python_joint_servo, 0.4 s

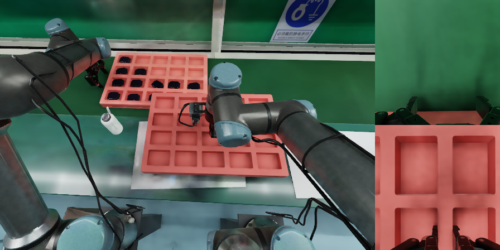R joints 97 -94 128 -124 -90 96, 373 -77 105, 0 0 -100, 100 2 0, 22. L joints 101 -47 79 -120 -99 103, 681 477 5, -1 -17 -99, 100 -4 0, 88. Camera 82 -11 752, 43 4 -90, 5 -100 -3
right.servo_j([1.694, -1.642, 2.239, -2.162, -1.567, 1.679])
right.gripper.move(0.022)
left.servo_j([1.755, -0.822, 1.384, -2.088, -1.736, 1.797])
left.gripper.move(0.088)

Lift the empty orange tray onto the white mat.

right.servo_j([1.985, -1.611, 2.253, -2.209, -1.565, 1.982])
right.gripper.move(0.000)
